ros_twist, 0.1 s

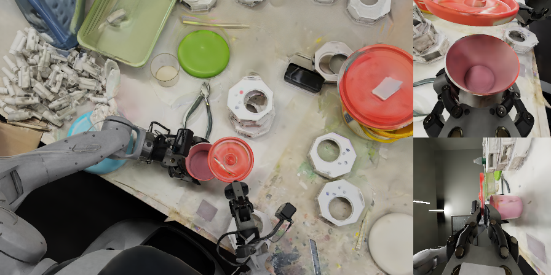R 343 10 129, 67 74 -3, -3 -2 -100, 5. L 345 110 42, 36 -88 -31, -91 -40 9, 98. Camera 236 20 1167, 15 11 -98, 59 -81 0

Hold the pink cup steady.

right_twist: {linear: {x: 0.125, y: -0.135, z: 0.005}, angular: {x: 0.02, y: -0.09, z: -0.06}}
right_gripper: {position: 0.000}
left_twist: {linear: {x: 0.000, y: 0.000, z: 0.000}, angular: {x: 0.00, y: 0.00, z: 0.00}}
left_gripper: {position: 0.058}
